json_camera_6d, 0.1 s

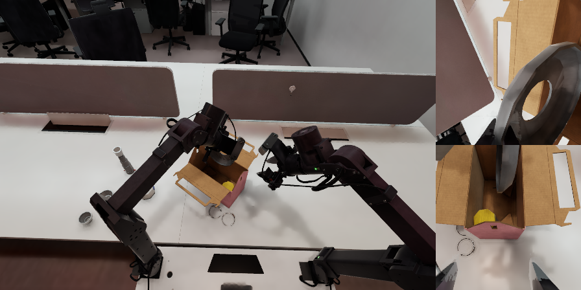R 152 73 615, -54 16 83, 61 -60 52, 60. L 18 -19 693, 37 6 93, -44 89 12, 6. Camera 817, 2 -64 -77
{"right": {"position": [0.152, 0.073, 0.615], "rotation": [-0.584, -0.780, -0.226, 0.607, -0.605, 0.516], "gripper": 0.060}, "left": {"position": [0.018, -0.019, 0.693], "rotation": [0.819, 0.452, -0.353, -0.439, 0.891, 0.121], "gripper": 0.006}}

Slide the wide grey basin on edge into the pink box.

{"right": {"position": [0.152, 0.073, 0.615], "rotation": [-0.584, -0.780, -0.226, 0.607, -0.605, 0.515], "gripper": 0.060}, "left": {"position": [0.021, -0.022, 0.688], "rotation": [0.799, 0.486, -0.355, -0.464, 0.873, 0.150], "gripper": 0.000}}
